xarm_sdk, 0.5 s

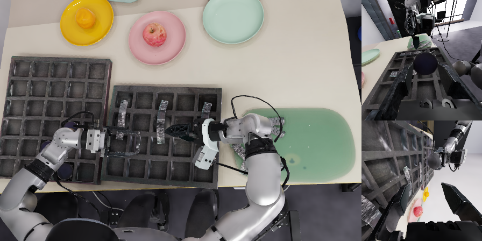R 280 -71 127, 1 92 -39, 4 39 92, 64. L 258 45 121, -5 -97 -23, -99 8 -13, 48. Camera 147 -203 867, 22 16 -96, 2 -99 -16
right.set_servo_cartesian([280.2, -71.2, 127.4, 112.8, -2.0, 178.6])
right.set_gripper_position(667)
left.set_servo_cartesian([258.0, 45.3, 121.4, -151.5, -74.8, -122.2])
left.set_gripper_position(494)

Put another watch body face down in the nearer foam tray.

right.set_servo_cartesian([274.0, -55.4, 138.1, 99.8, -1.1, 179.3])
right.set_gripper_position(681)
left.set_servo_cartesian([271.3, 19.9, 136.8, -93.0, -86.7, -178.5])
left.set_gripper_position(387)
